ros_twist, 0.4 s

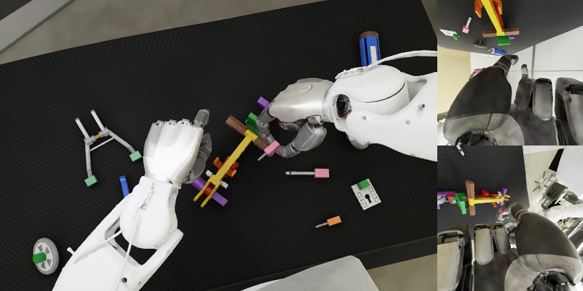R 404 -84 194, -35 32 -88, -91 -33 24, 9, tips -38 -88 192, -37 -104 192, -20 -77 100, 0 -78 94, 18 -84 82. L 471 30 182, 45 -44 -78, 85 -5 52, 16, tips -41 83 191, -40 107 191, -22 77 101, -3 78 96, 16 84 85. Camera 239 62 940, 25 -6 -97, -24 -97 0

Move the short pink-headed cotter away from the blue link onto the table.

right_twist: {linear: {x: -0.024, y: 0.005, z: 0.011}, angular: {x: 0.02, y: -0.08, z: 0.10}}
right_gripper: {position: 0.000}
right_thumb: {thumb_x: 0.000, thumb_y: 0.000, thumb_z: 0.000}
right_index: {index_x: 0.000, index_y: 0.000, index_z: 0.000}
right_middle: {middle_x: 0.000, middle_y: 0.000, middle_z: 0.000}
right_ring: {ring_x: 0.000, ring_y: 0.000, ring_z: 0.000}
right_little: {little_x: 0.000, little_y: 0.000, little_z: 0.000}
left_twist: {linear: {x: 0.000, y: 0.000, z: 0.000}, angular: {x: 0.00, y: 0.00, z: 0.00}}
left_gripper: {position: 0.018}
left_thumb: {thumb_x: 0.000, thumb_y: 0.000, thumb_z: 0.000}
left_index: {index_x: 0.000, index_y: 0.000, index_z: 0.000}
left_middle: {middle_x: 0.000, middle_y: 0.000, middle_z: 0.000}
left_ring: {ring_x: 0.000, ring_y: 0.000, ring_z: 0.000}
left_little: {little_x: 0.000, little_y: 0.000, little_z: 0.000}
